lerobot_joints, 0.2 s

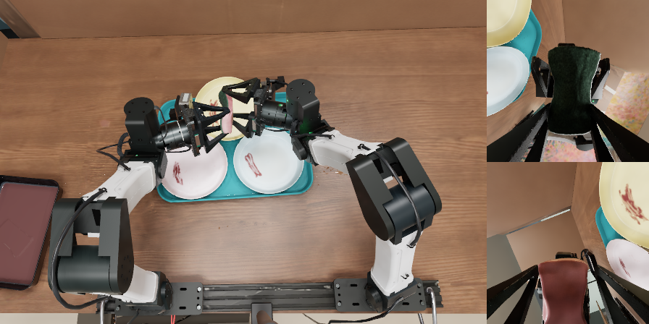R joints 25 118 63 45 -46 102, 422 80 173, 32 94 -13, -35 -2 -94, 80. L joints -1 96 43 33 68 -91, 369 84 194, 33 -94 -13, 37 0 93, 50. Camera 24 35 898, 33 2 -94, -2 -100 -2
{"right_j1.pos": 25.4, "right_j2.pos": 117.8, "right_j3.pos": 63.0, "right_j4.pos": 44.6, "right_j5.pos": -45.8, "right_j6.pos": 101.9, "right_grip.pos": 85, "left_j1.pos": -1.2, "left_j2.pos": 96.3, "left_j3.pos": 43.1, "left_j4.pos": 32.7, "left_j5.pos": 67.5, "left_j6.pos": -90.9, "left_grip.pos": 53}

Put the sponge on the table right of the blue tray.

{"right_j1.pos": 25.4, "right_j2.pos": 117.9, "right_j3.pos": 62.9, "right_j4.pos": 45.5, "right_j5.pos": -45.8, "right_j6.pos": 102.1, "right_grip.pos": 45, "left_j1.pos": -1.2, "left_j2.pos": 96.2, "left_j3.pos": 43.1, "left_j4.pos": 32.2, "left_j5.pos": 67.4, "left_j6.pos": -90.8, "left_grip.pos": 45}
